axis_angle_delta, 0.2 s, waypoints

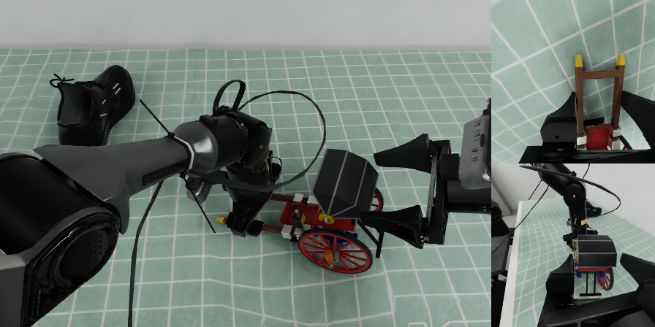R 301 -123 175, 34 83 -45, 93 -37 1, 93. L 365 24 21, 13 -15 -98, 93 -33 18, 73. Camera 12 52 577, 63 -1 -77, -1 -100 1

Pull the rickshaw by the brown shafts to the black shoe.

right position: 0.6 0.0 -0.1; rotation: -0.14 0.45 -0.88 0.8; gripper: 9.4
left position: 0.0 0.1 0.0; rotation: 0.76 0.42 0.50 0.3; gripper: 7.0
